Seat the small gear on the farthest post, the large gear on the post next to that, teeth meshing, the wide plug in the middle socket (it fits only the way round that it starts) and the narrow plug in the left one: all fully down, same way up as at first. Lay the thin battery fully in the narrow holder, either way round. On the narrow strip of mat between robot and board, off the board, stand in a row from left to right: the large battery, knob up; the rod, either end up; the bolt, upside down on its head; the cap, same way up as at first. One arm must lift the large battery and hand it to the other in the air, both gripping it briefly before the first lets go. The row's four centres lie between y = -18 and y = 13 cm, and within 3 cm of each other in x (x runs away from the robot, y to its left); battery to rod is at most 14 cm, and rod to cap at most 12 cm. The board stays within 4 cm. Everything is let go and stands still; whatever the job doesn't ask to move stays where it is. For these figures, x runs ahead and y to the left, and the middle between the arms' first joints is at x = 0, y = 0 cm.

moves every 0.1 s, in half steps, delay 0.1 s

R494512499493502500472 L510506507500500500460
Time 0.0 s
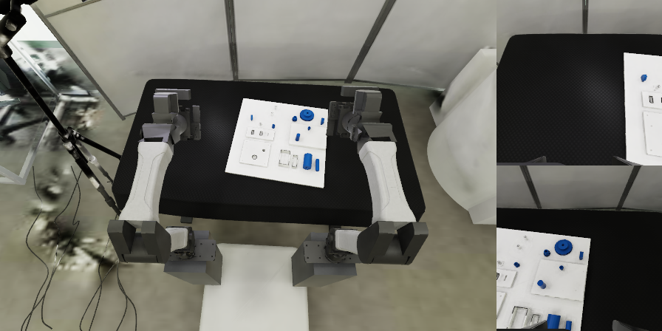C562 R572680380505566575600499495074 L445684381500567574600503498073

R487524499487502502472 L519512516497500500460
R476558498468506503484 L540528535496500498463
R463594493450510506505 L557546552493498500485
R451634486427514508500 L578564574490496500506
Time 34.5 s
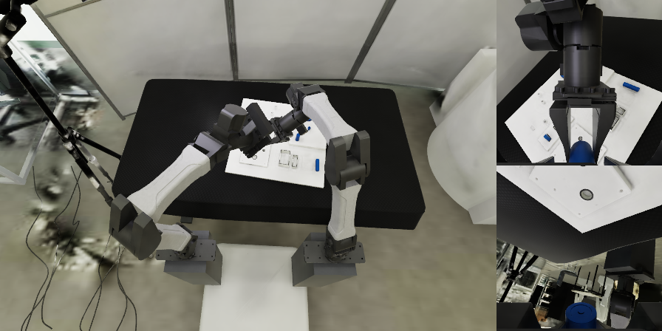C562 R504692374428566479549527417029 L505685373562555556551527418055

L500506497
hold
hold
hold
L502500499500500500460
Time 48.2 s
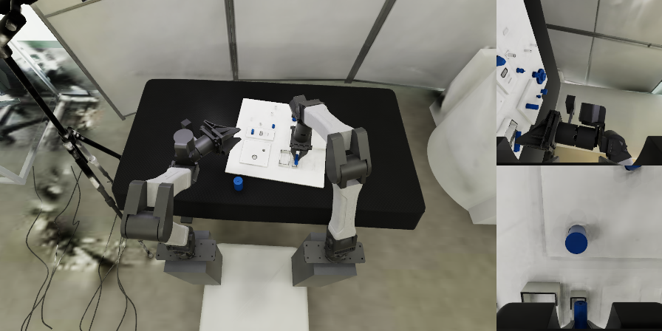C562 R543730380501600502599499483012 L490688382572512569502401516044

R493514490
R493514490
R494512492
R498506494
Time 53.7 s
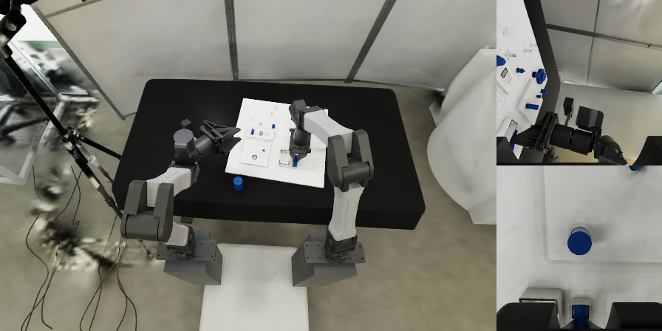C562 R543733380501599513599501483012 L490688382572512569502401516044

R499496508529504492490
R499498508524504492490
R497498507516504496490
R497498507512504496490
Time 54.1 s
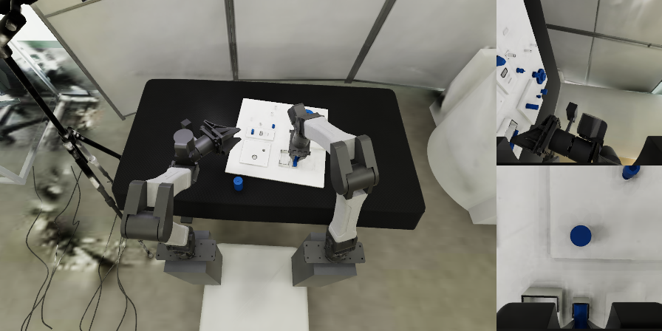C562 R543733380504598522599500483012 L490688382572512569502401516044

R499498506510504497490
R499498506510504497490
R499498506510504497490
R499498506510504497490
R499498506510504497490
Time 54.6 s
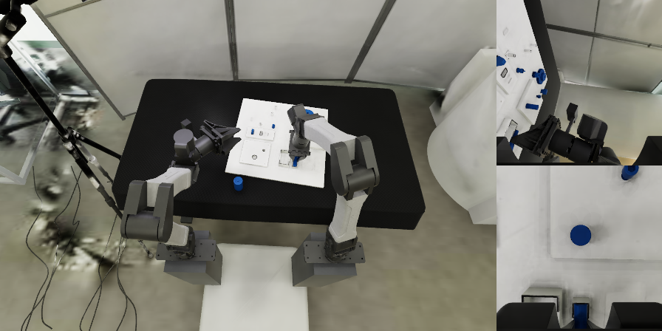C562 R543733380504597522599500483012 L490688382572512569502401516044

R499498506510504497490
R497498507510504497514
R499498506510504497510
R499498506510504497510
R499500496
R497498482
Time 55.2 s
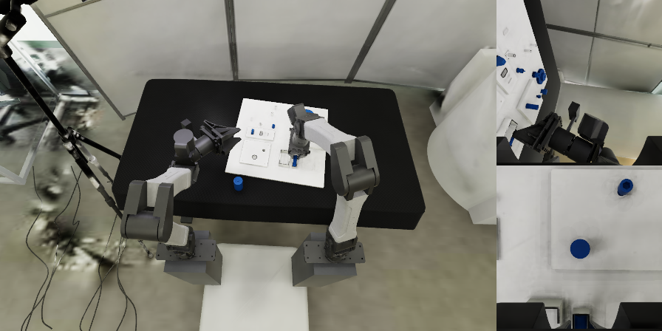C562 R543733383506596528598500481020 L490688382572512569502401516044

R495494479
R494492482
R498492480490496503500
R498490477484494504500
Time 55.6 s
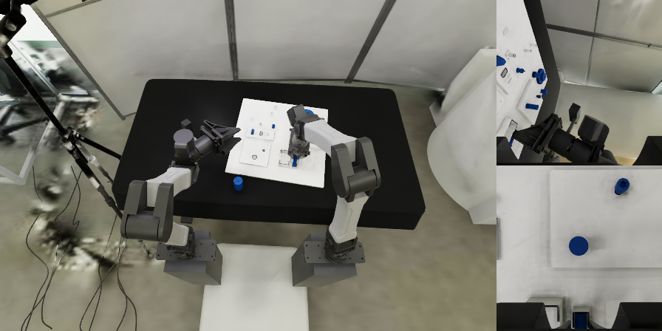C562 R543733383506596529598500481020 L490688382572512569502401516044

R498478477484494504500
R498464484488496504500
R503448490494496502500
R510434493
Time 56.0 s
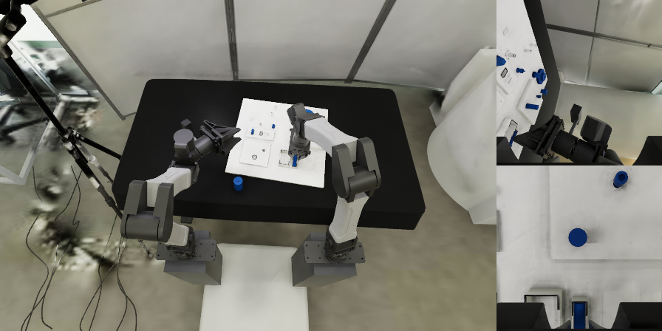C562 R543729380506597525598499481020 L490688382572512569502401516044

R523428518508490501500
R533432543520484500500
R553452577535476497500
R566468608546468496500
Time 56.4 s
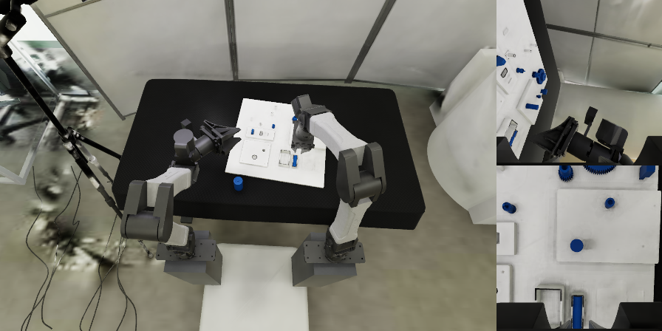C562 R547719385504594533599501485020 L490688382572512569502401516044

R568482628554464496500
R566494632554462493500
R548500614544466496500
R531504598534470495500
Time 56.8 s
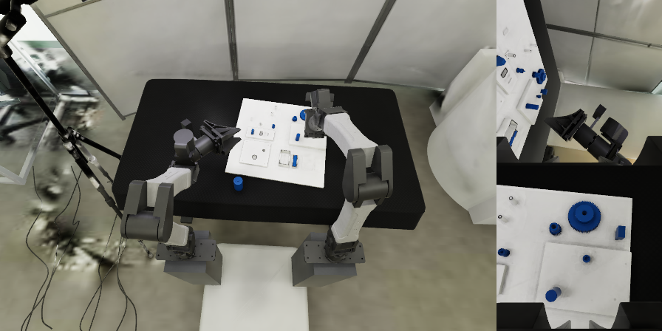C562 R559716401502583556600501496020 L490688382572512569502401516044

R516514570520478498500
R507526544508484497500
R502526526502488499500
R502522516499490498500
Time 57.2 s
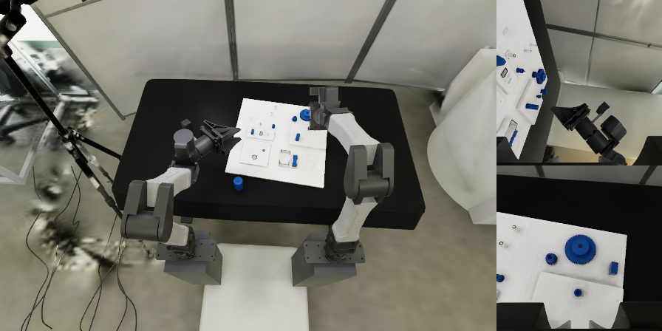C562 R561716409499577564600499502020 L490688382572512569502401516044

R501522512497492500500
R500522510496492501500
R501524509496494501500
R501524509496494501500
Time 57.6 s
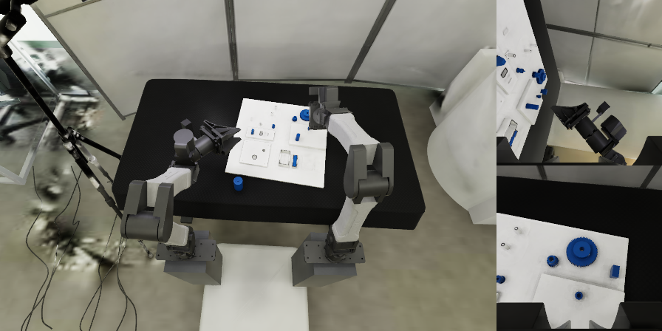C562 R560716409498577564600500504020 L490688382572512569502401516044

R503520508497494500500
R503508508
R502496506
R500492507
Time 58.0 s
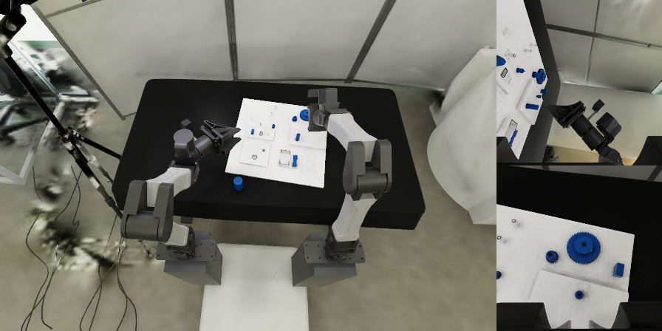C562 R561719409497578562600500506020 L490688382572512569502401516044

R498494504
hold
hold
hold
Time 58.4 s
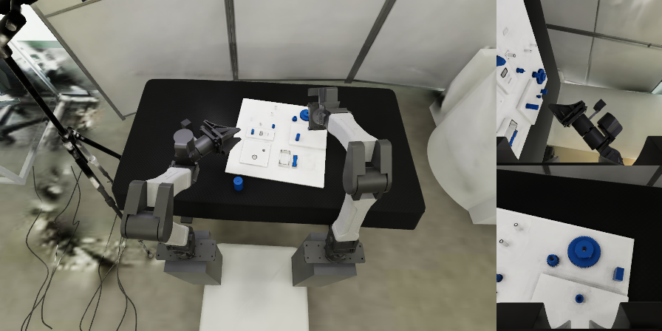C562 R561718410496577563600500506020 L490688382572512569502401516044

R497504502500500500506
R494508505500500500506
R494518512
R496528518
R495538524497502500500
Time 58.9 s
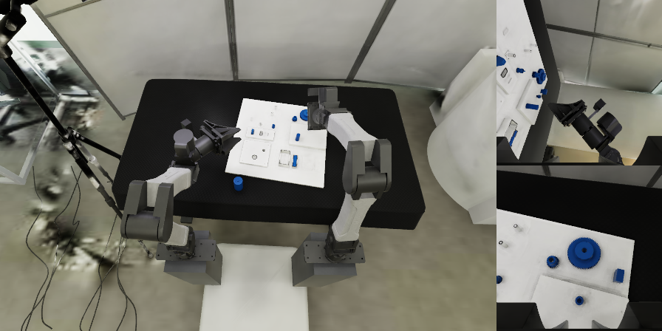C562 R561720412496577564600500506026 L490688382572512569502401516044

R496542525
R496538525
R496532525
R496524522
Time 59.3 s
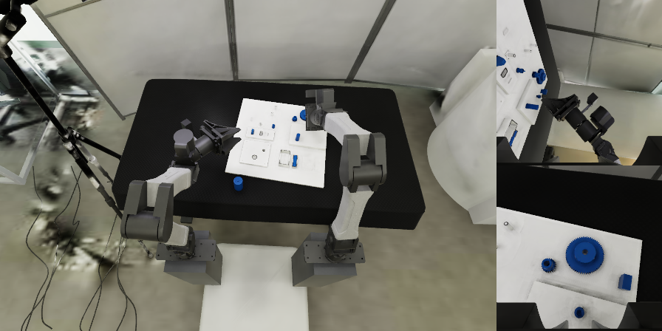C562 R560726415496578562600500506026 L490688382572512569502401516044

R495518521
R494514516
R497512512
R496510508
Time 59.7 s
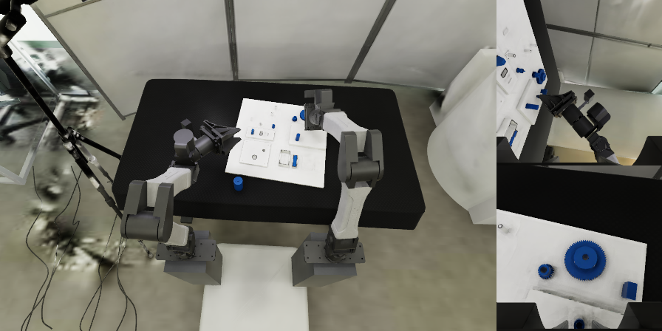C562 R560729418496578563600500506026 L490688382572512569502401516044

R496510505
R497508502
R497508502
R497506502
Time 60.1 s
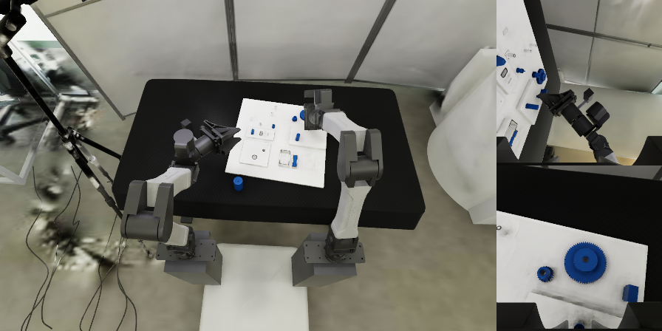C562 R560729418496578563600500506026 L490688382572512569502401516044

R496506501
R497506500
R496504498
R497504500
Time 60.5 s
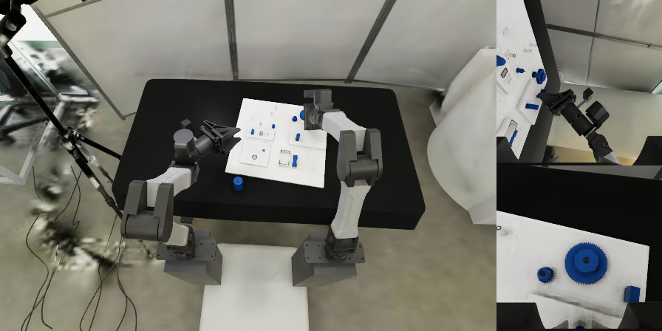C562 R560730419496578563600500507026 L490688382572512569502401516044

hold
hold
hold
R502498499500502500474
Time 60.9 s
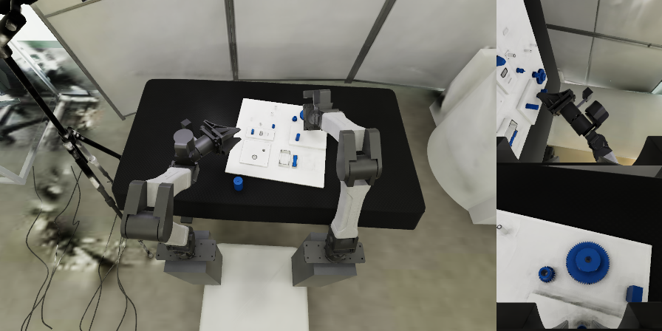C562 R559730419496578563600500507026 L490688382572512569502401516044

R502498499500500500474
R502498499500500500488
R500498500500500500491
R500498500500500500491
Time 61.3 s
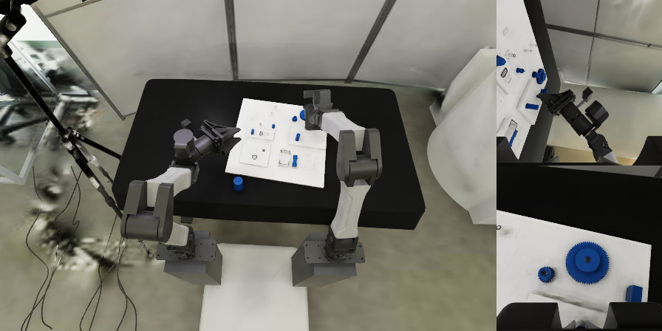C562 R559730419496578563600500506010 L490688382572512569502401516044

R500498500500500500491
R500496500
R500492500500498500491
R500486500
R499478498
R502464499500498503491
R503452498501500504491
R499430491501500514491 L512500499
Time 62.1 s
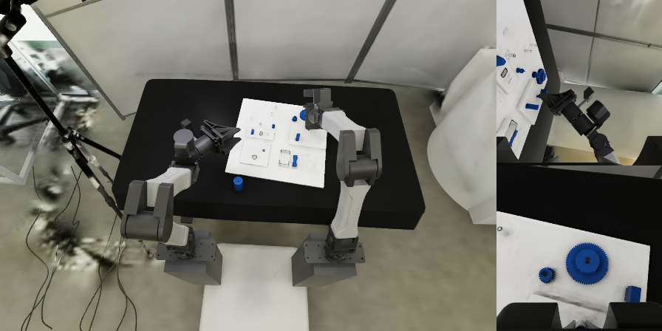C562 R559728419496579562600500506010 L490688382572512569502401516044

R493410487501502522491 L522502496
R478390474499504540491 L550504491
R468380462500504554491 L569508490
R455396444496506570491 L585510488
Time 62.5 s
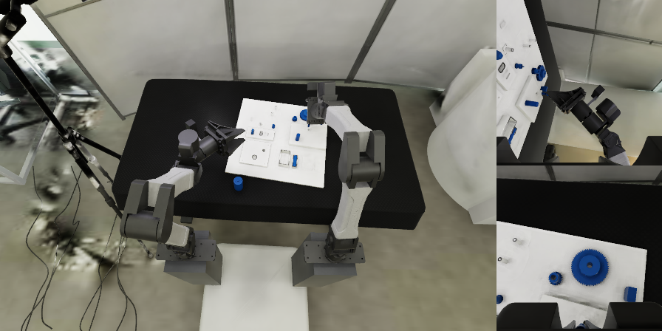C562 R558717418487577562599513504010 L498689380573513567503401516044

R442420431490506579491 L587512491500492497500
R430442420486504587491 L569512497498490497500
R422458413484502591491 L551508505499488496500
R419456418486504594491 L525502511499488496500
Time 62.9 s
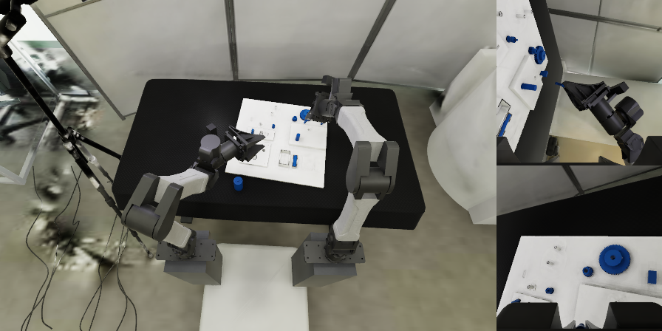C562 R551708409463570561588548497010 L513691375575514565504401517044

R420442427492506595491 L511496515502488496500
R422426436497506596491 L502492513502492496500
R425416441502506595491 L501490512502494496500
R426412445503506594491 L500492507
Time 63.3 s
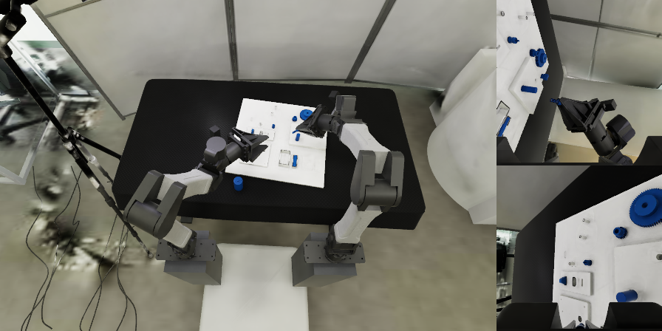C562 R540706397440554559558580487010 L513692377572514568503401517044

R427410444503506594491 L502492506
R437410450505506585491 L504494505
R443410455507504579491 L504492505
R457414467510502562491 L502494503
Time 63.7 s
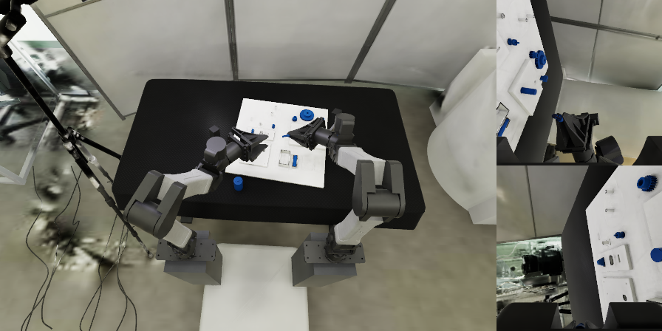C562 R531702389427529562520596478009 L513692377571514569503401517044

R471420477512502548491 L502494503
R485436486512500531491 L501496502
R492456489510498517491
R496476488506498508491
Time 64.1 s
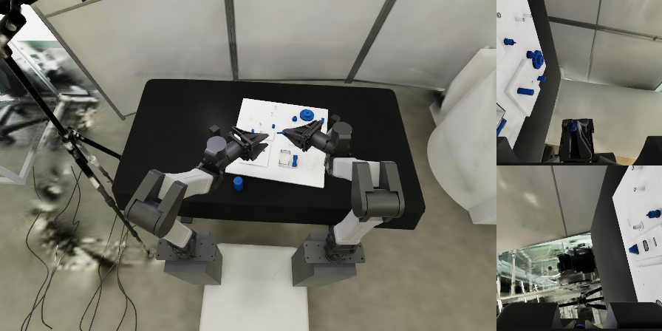C562 R528693388425513565502599483009 L514691378571512569501401516044

R497490485
R497496485
R497498485
R497496485
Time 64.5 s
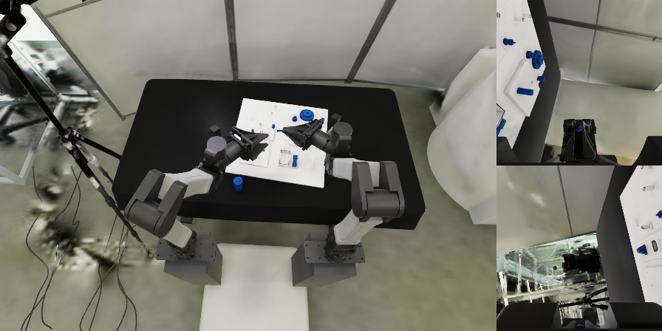C562 R528693388425512565500599483009 L514691378571512569501401516044

R497494490
R497492492
R499494496
hold
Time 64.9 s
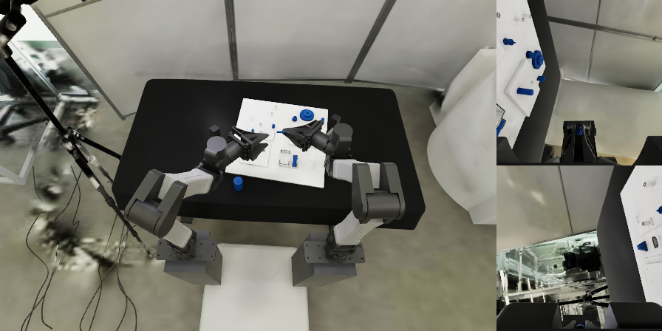C562 R527692387424511564500599484009 L514691378571512569501401516044

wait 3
L502500503
L507500507
L516498516
L521498522
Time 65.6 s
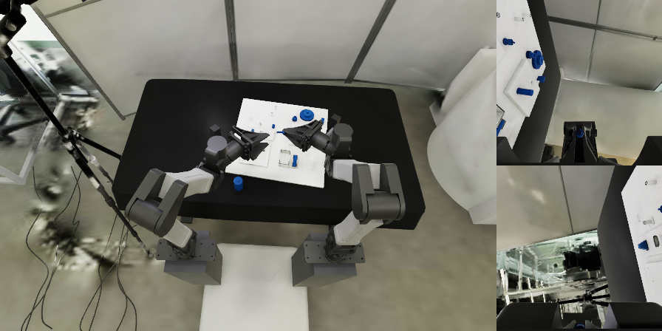C562 R527692386424511564500599484009 L515691379572512569502401516044

L525500528503500500500
L527502530
L524504527
L522502524
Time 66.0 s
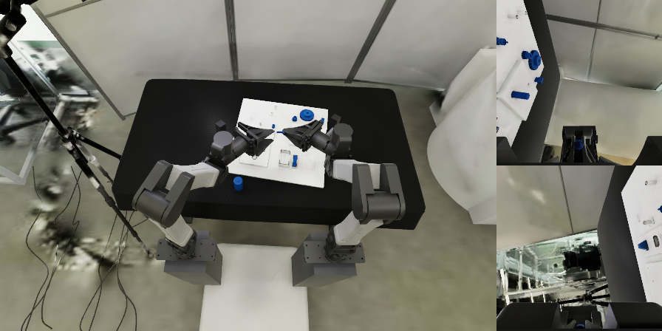C562 R527692386424511564500599484009 L520692383572513568502401517044

L517498520
L516498518
L512498516
L511498515
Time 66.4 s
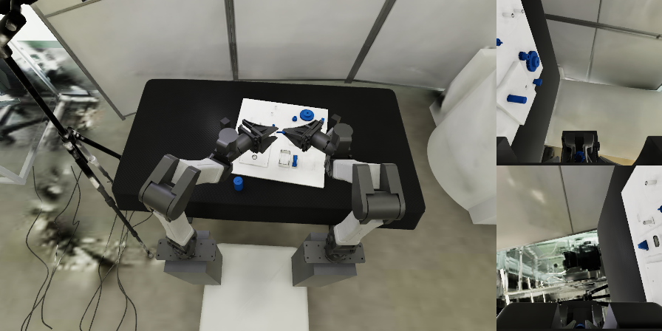C562 R527692386424511564500599484009 L523692386572513568502401516044

L507498510
L505500506
hold
hold
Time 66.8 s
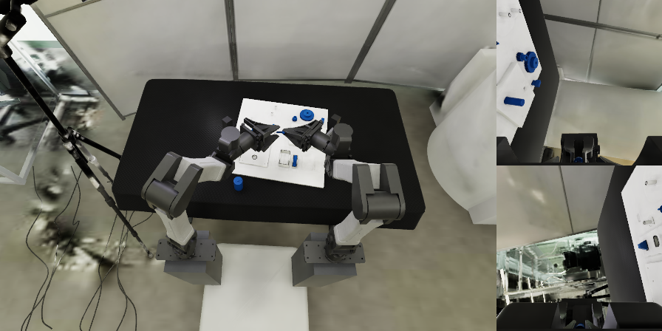C562 R527692386424511564500599484009 L524692387572512568502401516044

hold
hold
hold
hold
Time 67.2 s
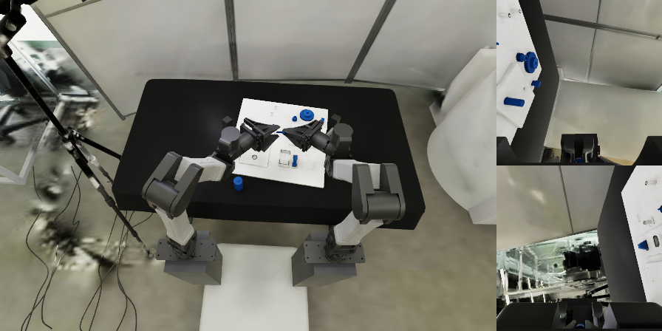C562 R527692386424511564500599484009 L524692387572512569502401515044

hold
L498500501500500500460
L500500500500500500460
L500500500500500500470
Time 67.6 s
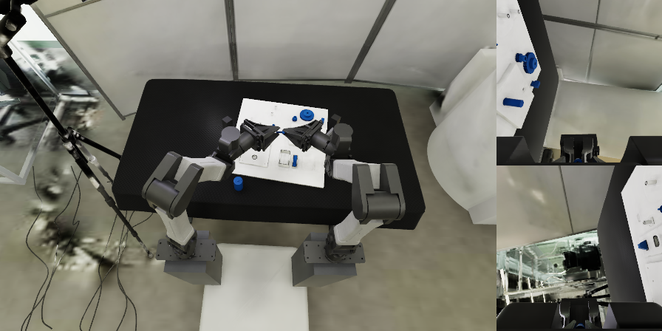C562 R527692386424511564500599484009 L524692388572512569502401515009

L500500500500500500491
L500498500500500500495
L500498500500500500495
L500498500500500500495
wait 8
R498502501500500500522
R498502501500500500522
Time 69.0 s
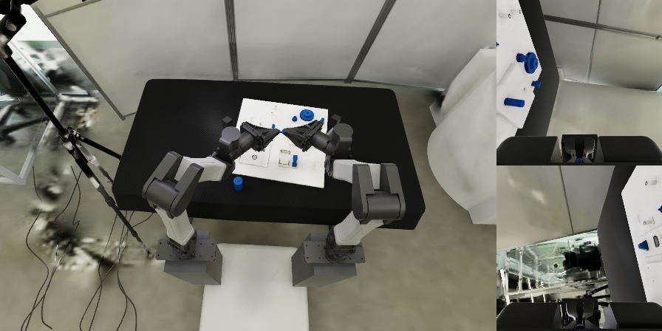C562 R527692386424511564500599484010 L524692388572512569502401516006

R500502500500500500520
hold
L498504497
L498504497
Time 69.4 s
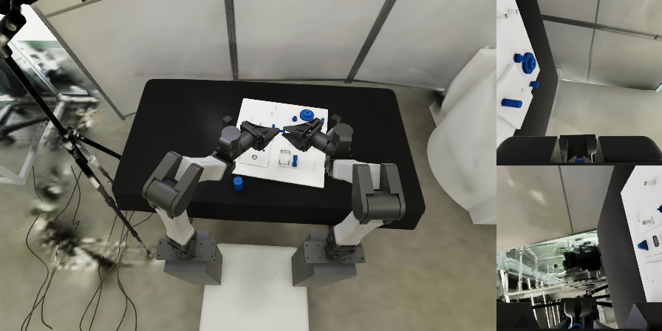C562 R527692386424511564500599484030 L524692388572511569502401515006

L498504497
L498504497
R508498494 L498504497
R516496488 L498504497
R530496481501498494500 L498504497
R542492472505496489500 L499504498
R542496477507492473500 L498508497502502506495
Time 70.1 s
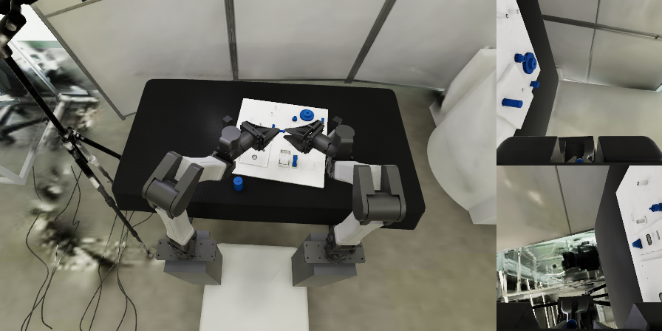C562 R531693385425513564502598483030 L524692388572512569502401515006

R539510482505486459500 L496512495505504511495
R528526497503478439500 L497524485515512524495
R523534511503476426500 L498532477522520538495
R521546512502474417500 L498544467530530552495
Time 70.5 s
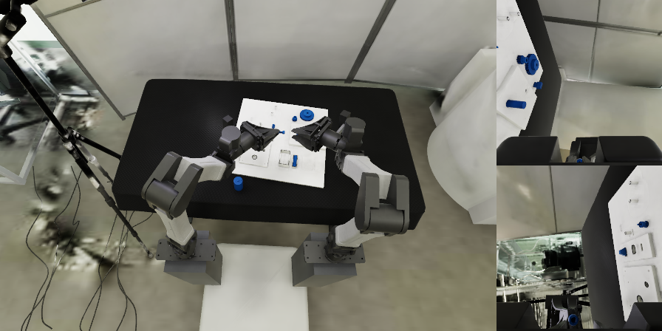C562 R536692386425527561527596490030 L524694387573515567510401510006

R525566511498478412500 L499552461536536563495
R526586508490478408500 L503556456540542570495
R529590506489480407500 L506554454544546572495
R536582509493480404500 L506552454544548572495
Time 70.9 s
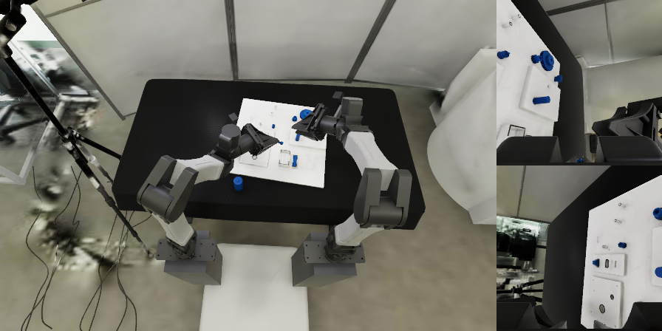C562 R538697391436554554564577498030 L523702381576528559540409491006

R542572514497480404500 L503554453545546573495
R546564519500482404500 L503556453545548573495
R549560524501482403500 L497560455544546574495
R553556526500484408500 L493560463544542574495
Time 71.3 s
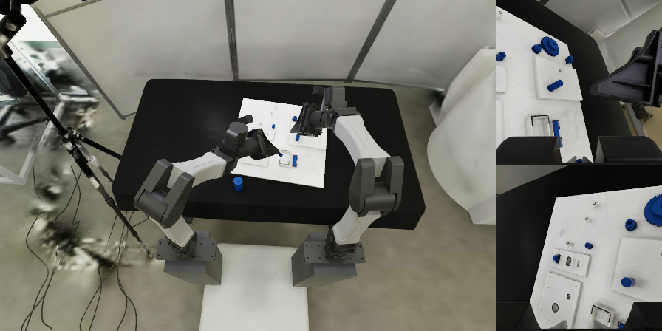C562 R540705394459577548590542509030 L524709373577543548562432462006

R555550532502486414500 L490558465545540573495
R555542532504490430500 L487556468547540575495
R551536530505492445500 L485552472548540574495
R543522526503498463500 L483548473544536567495
